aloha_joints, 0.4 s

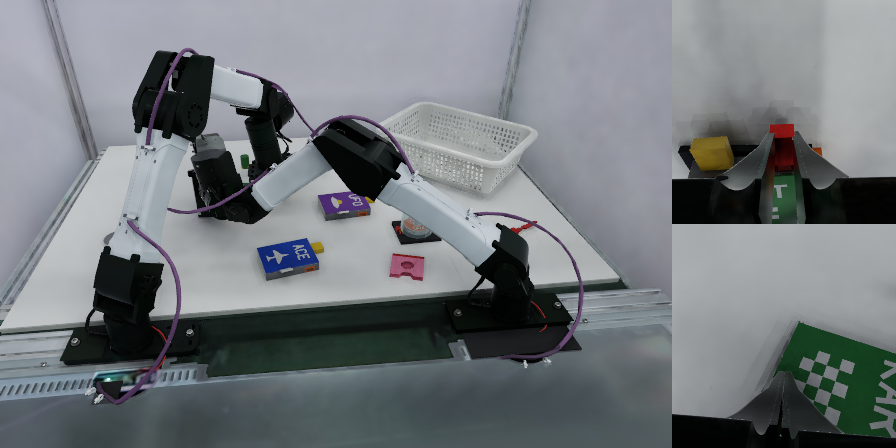R joints 63 152 111 30 44 10, 405 234 47, 94 31 -16, 31 -95 -3, 3. L joints -29 127 102 -58 8 62, 388 106 25, 1 -17 -99, -100 2 -2, 15. Camera -575 52 607, 82 -9 -56, -11 -99 0
[-0.501, 2.221, 1.782, -1.016, 0.133, 1.086, 0.17, 1.101, 2.652, 1.937, 0.518, 0.763, 0.167, 0.03]

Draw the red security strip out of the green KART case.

[-0.520, 2.223, 1.790, -1.027, 0.132, 1.069, 0.00, 1.101, 2.658, 1.930, 0.493, 0.746, 0.167, 0.03]
